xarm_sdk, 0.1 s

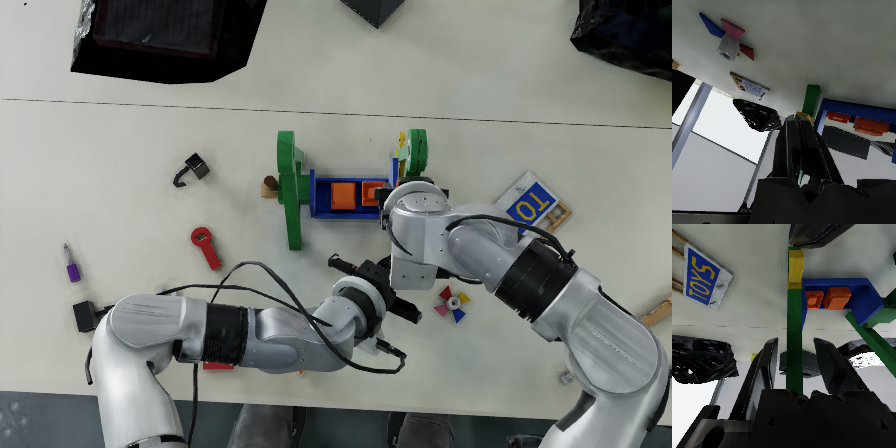R 366 -46 122, 48 3 -87, -9 100 -1, 38. L 296 -49 53, 65 -48 -58, 36 88 -32, 0. Camera 145 19 834, 24 2 -97, 10 -100 0
right.set_servo_cartesian([365.5, -45.6, 122.3, -179.2, 28.9, -174.7])
right.set_gripper_position(399)
left.set_servo_cartesian([296.2, -48.7, 53.1, -151.1, 48.2, -179.7])
left.set_gripper_position(0)

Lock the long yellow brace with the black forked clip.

right.set_servo_cartesian([365.7, -45.7, 122.3, -179.2, 29.0, -174.7])
right.set_gripper_position(408)
left.set_servo_cartesian([282.4, -50.6, 60.8, -151.2, 48.5, -179.8])
